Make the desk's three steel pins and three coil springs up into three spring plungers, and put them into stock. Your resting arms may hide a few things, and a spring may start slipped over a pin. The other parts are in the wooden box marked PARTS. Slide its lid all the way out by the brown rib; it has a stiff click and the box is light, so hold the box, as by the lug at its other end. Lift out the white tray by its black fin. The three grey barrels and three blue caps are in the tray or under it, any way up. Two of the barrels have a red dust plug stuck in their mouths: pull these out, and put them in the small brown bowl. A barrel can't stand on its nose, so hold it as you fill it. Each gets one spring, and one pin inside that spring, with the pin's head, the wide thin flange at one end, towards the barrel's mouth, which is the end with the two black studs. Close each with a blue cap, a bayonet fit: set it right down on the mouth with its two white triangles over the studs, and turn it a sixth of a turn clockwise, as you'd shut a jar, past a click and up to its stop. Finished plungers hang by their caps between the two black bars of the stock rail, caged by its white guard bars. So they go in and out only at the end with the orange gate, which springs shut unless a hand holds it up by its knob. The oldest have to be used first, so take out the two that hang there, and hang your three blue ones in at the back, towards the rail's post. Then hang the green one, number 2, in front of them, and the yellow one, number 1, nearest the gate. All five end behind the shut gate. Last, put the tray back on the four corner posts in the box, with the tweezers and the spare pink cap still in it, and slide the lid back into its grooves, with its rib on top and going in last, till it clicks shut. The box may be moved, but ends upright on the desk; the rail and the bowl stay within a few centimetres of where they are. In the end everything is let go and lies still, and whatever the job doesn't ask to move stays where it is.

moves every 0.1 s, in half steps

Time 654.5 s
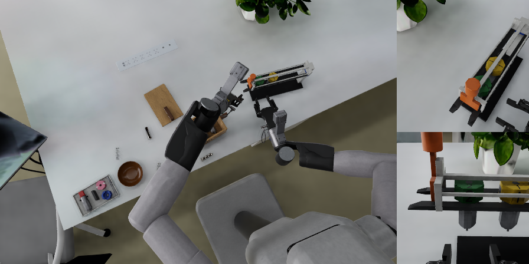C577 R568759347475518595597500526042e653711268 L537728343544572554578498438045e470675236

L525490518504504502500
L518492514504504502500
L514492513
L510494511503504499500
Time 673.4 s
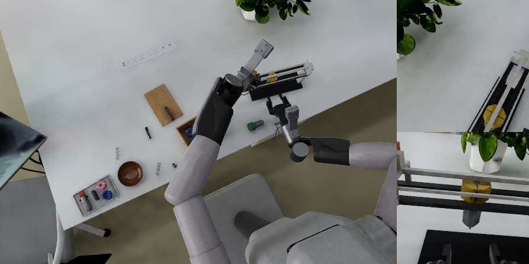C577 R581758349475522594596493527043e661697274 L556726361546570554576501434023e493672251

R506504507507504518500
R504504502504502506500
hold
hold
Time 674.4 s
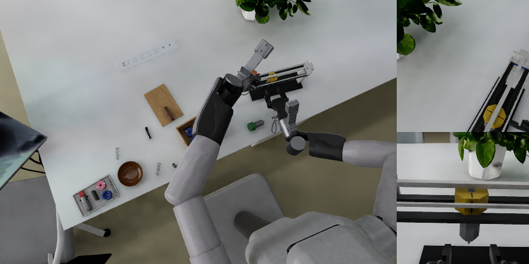C577 R580759358475517595597500526043e657701275 L556726361546570554576501434023e493672251

R489496539499502502500
R491498531
R493496525
R495498520
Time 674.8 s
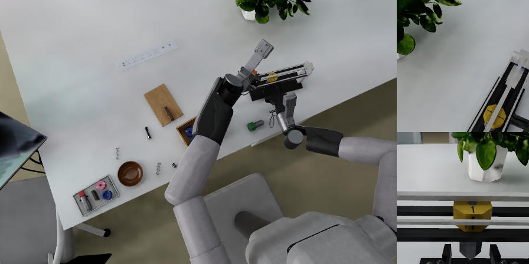C577 R578759363475518595597501525043e654701277 L556726361546570554576501434023e493672251

R496498518
R497498512
R497498512
R496498514
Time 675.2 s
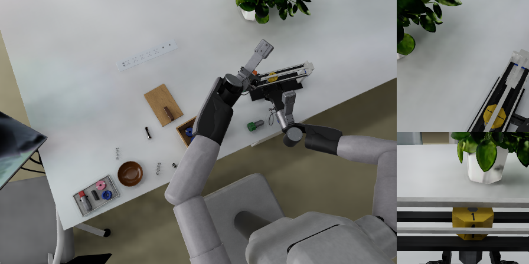C577 R577759366475518595597501525043e653702277 L556726361546570554576501434023e493672251

R495498515
R497498512
R498498505500500500469
R499498502500500500469
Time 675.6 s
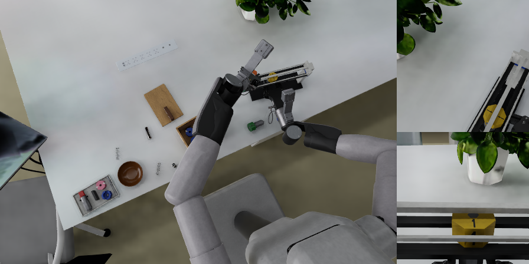C577 R577759368475518595597500525029e652702278 L556726361546570554576501434023e493672251

R499500502500500500480e501506494
R499500502500500500488e501506494
R500502500500500500488
R500500500500500500488
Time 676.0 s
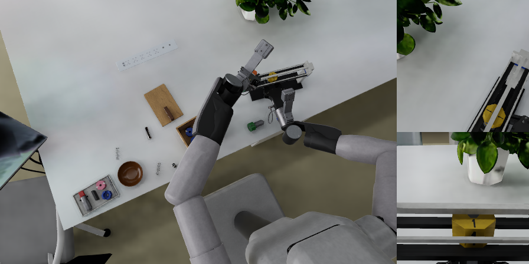C577 R577759368475517595597500525025e652703277 L556726361546570554576501434023e493672251

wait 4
R493498497
R486498496
R457498489
R435498484
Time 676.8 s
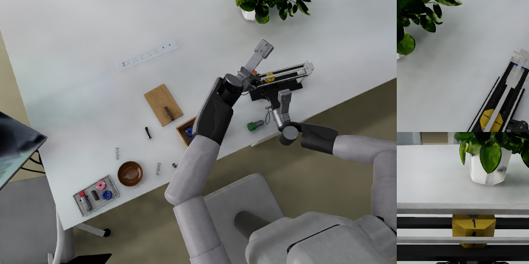C577 R572759367476518595597500524025e650704278 L556726361546570554576501434023e493672251

R448498488
R450500489
R443500485
R445498486
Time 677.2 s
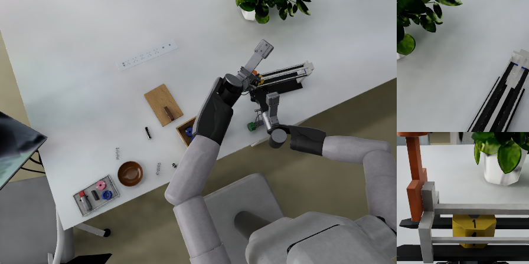C577 R561759364475518595597501525025e642708279 L556726361546570554576501434023e493672251

R447498487
R440500486e457526494
R445498486e467524492
R451500487
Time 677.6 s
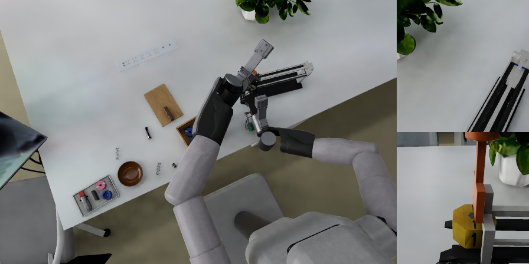C577 R551759361475517595597500525025e635712278 L555726361546570554576501435023e493672251

R443502485
R447500485
R458496470
R464492458
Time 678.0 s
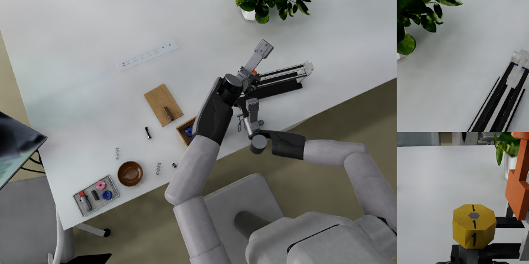C577 R542758357476517596597500524025e630714277 L555726361546570554576501435023e493672251

R487494441498496495490e512518479
R523498438495496491490e547512473
R550506446493500490490
R557510466492498483490
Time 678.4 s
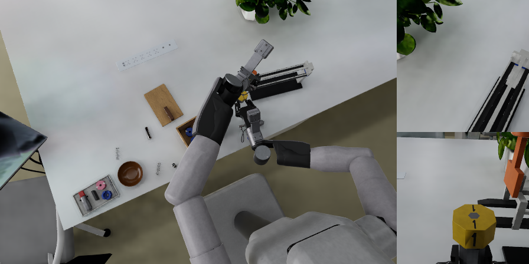C577 R545758347476521595597496526025e635715274 L555726361546570554576501435023e493672251

R565516483490496478490
R569516492490496478490e566482484
R569516492490494478490e566480479
R574520491489494475490
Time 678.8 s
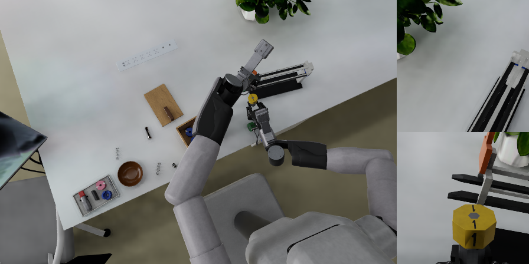C577 R560762344477534591593480531025e649710272 L555726361546570554576501435023e493672251

R562516495490494478490
R554510496488492477490
R555512494486490472490
R554508498487488470490
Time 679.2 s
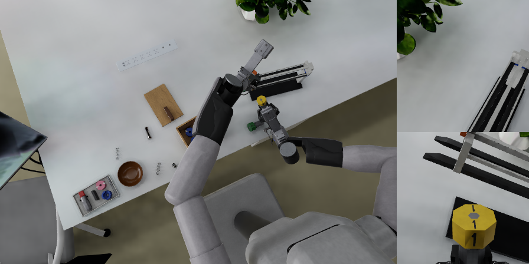C577 R571766342479547586586467540025e658703272 L555726361546570554576501435023e493672251

R545506498485486469490e536464498
R536502498485484469490e529468500
R530500500486486472490
R523500502485484474490
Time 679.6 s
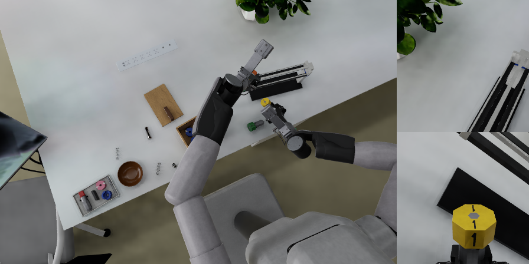C577 R578768341481562576571455554025e663696273 L555726361546570554576501435023e493672251

R518496504485482474490
R518496504485482474490
R516496503485482476490
R516498503485480476490
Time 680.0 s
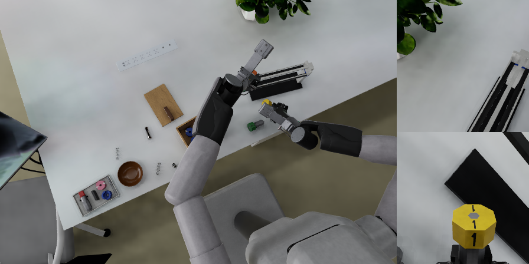C577 R582769340484574565552451569025e664690276 L555726361546570554576501435023e493672251

R517496506485478476490
R521498507485480476490
R520496509486480478490
R519498506485478480490
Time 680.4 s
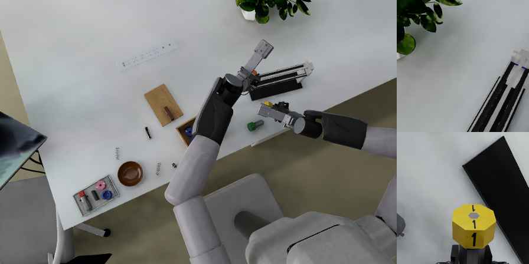C577 R585770339487584553534453582025e664686279 L555726361546570554576501435023e493672251

R521498507485476480490
R521498507483476479490
R520496509483476479490
R517496510484476482490
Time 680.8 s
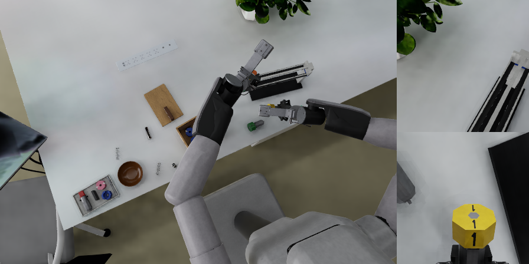C577 R590771338493593537508464593025e662678283 L555726361546570554576501435023e493672251

R515496507483476484490
R517498506482474486490
R516498509482472487490
R518498508482474487490
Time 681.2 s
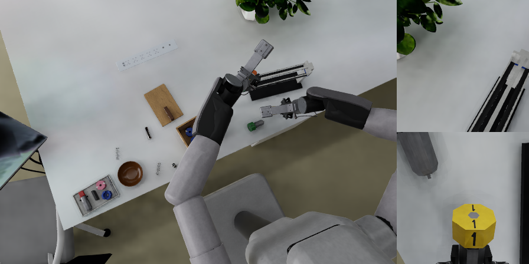C577 R593772338496598521485479597025e658672287 L555726361546570554576501435023e493672251

R516498507482474487490
R517500506481472489490
R517502506481472489490
R517510506486480492490
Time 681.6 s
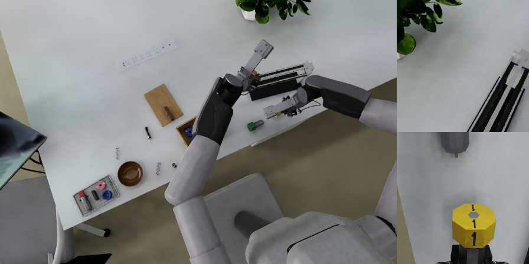C577 R596772338501600506465494594025e653669291 L555726361546570554576501435023e493672251

R511514505491486496490
R508516501491490496490
R506512501495494498490
R502512501
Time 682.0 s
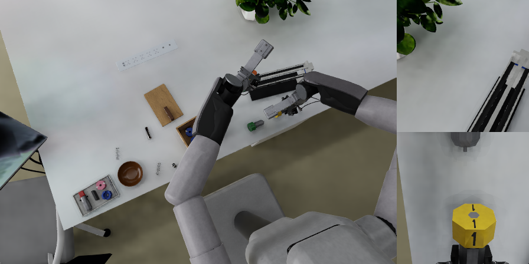C577 R597775338502600502459499591025e650670292 L555726361546570554576501435023e493672251

R503514499
R503516499
R503516499
R501510498
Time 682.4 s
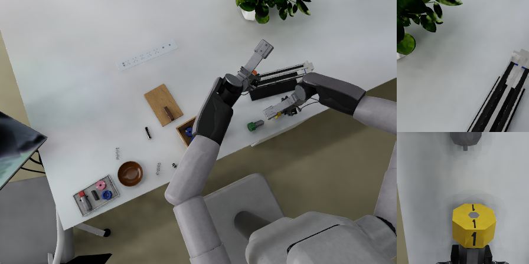C577 R598777338503600502459499591025e649671292 L555726361546570554576501435023e493672251

R501504498
hold
hold
R501502498500500500520 L500508500
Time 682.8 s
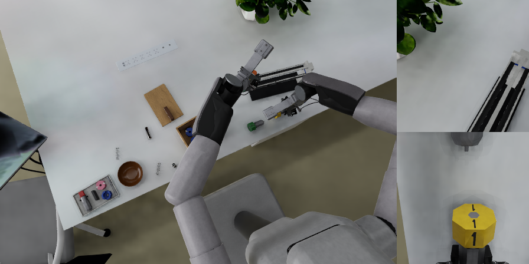C577 R598777338503600502459500591025e649671293 L555726361546570554576501435023e493672251

R500502500500500500520 L500518500
R501502498500500500514 L500528500
L500534500
L500526500
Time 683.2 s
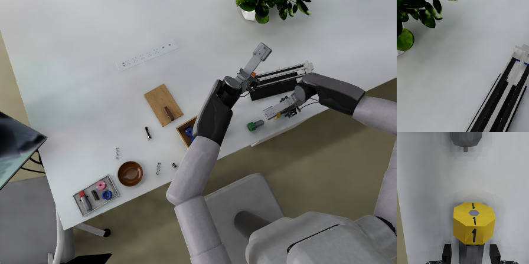C577 R597777338502600502459499591042e649671293 L555731361546570554576501435023e494674250

L500516500
L500508500500500500522
L500504500500500500522
L499502502501498503516
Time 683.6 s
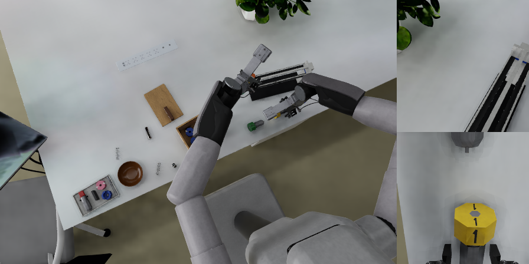C577 R597778338502600502459499591042e649671293 L556732361547570554575500434041e494675250

L497502503
L497502501
L495502502
L492502503
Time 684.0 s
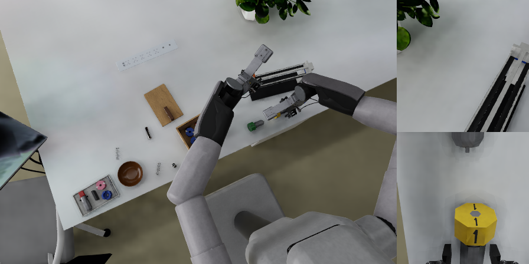C577 R597778338503600502459500591042e650671292 L557732360546570554575501434043e494675251

L492504503
L492504503
R500484500 L492502503
R500470500 L491502505
R499450506 L491502505
R498438505 L492502503
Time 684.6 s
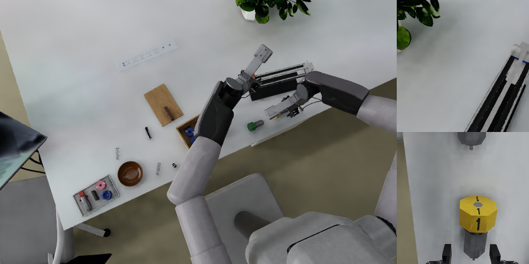C577 R598773337503600501459501591042e651669292 L557732361546570554575501434043e494675250

R497458507 L492502503
R497484507 L492502503
R499498502 L480478491
L469456477
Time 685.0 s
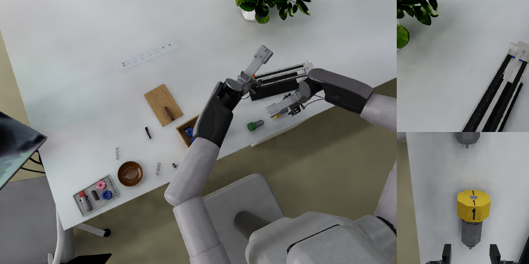C577 R598768338503600501459500591042e652667291 L556730358546571553575500434043e492674249

L452458474504510511495
L444474473506520520495
L440498478507522527500
Re494488504 L446512483508524530500
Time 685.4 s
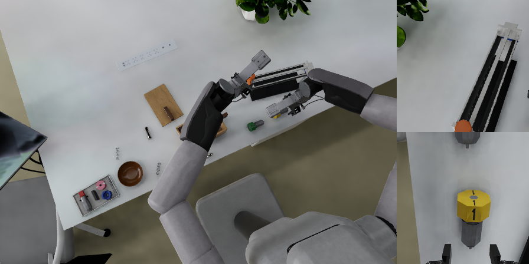C577 R598768338503600501459500591042e652667291 L547727352544575549564512424039e483667246

Re493488506 L450520484507526529500
R498496504 L449518486506526527500
R497498501 L447518487506526527500e488486492
L447518487506526527500e490488493
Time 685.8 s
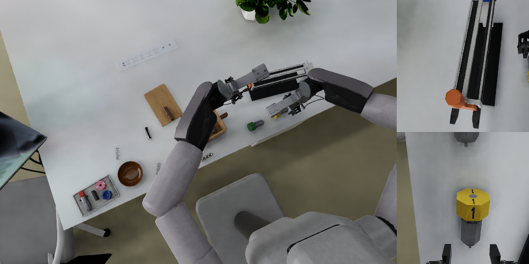C577 R598768338503600502459500591042e652665292 L539731347539581543542525413039e481663245

L451518487505528524500
L448518488505528524500
L446518489505528524500
L449518486505528524500
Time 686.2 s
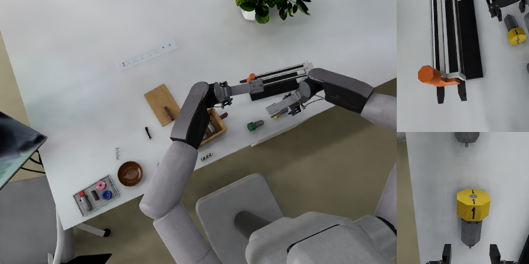C577 R598768338503600502459500591042e652665292 L532735344535586537519532407039e480660245

L449518486503528523500
L449518486504530521500
Re494490504 L448518488504530521500
Re491488505 L449518486502530521500
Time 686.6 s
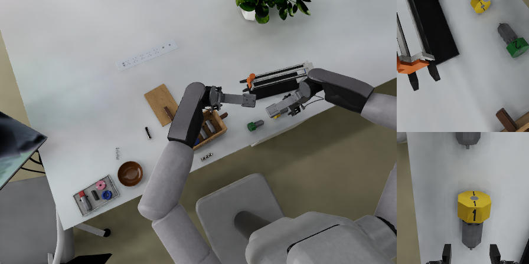C577 R598768338502600501459500591042e651664292 L522740339529591529488534407039e479658244

R500498504 L451516487500532520500
L451518487500532520500
L453518488501532518500e500508500
L454518486499532517500e500510500
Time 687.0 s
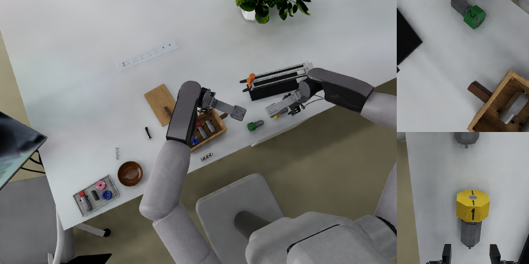C577 R598768338503600501459500591042e651664292 L513744335523595522460530413039e480658245

L458520486498532514500
L456520485499532517500
L455522484497532516500
L457522483496534514500
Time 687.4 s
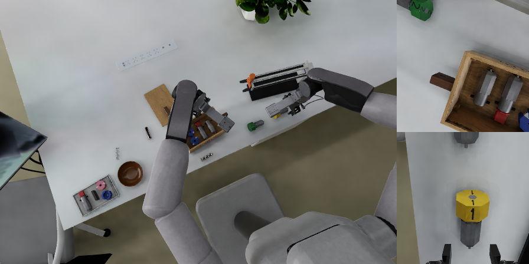C577 R598768338503600502459500591042e651664292 L506747331518597515439523424039e481659246

L458520486497530512500
L466518489498524510500
L473514492499520508500
L485508495498512504500
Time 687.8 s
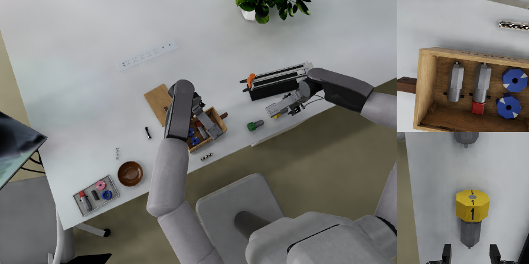C577 R598768338503600502459500591042e651664292 L499751328512599509423515438039e483661247

L486506498499508502500
L486508498498510504500
L485510495498510504500
L486508496499510502500e498514499
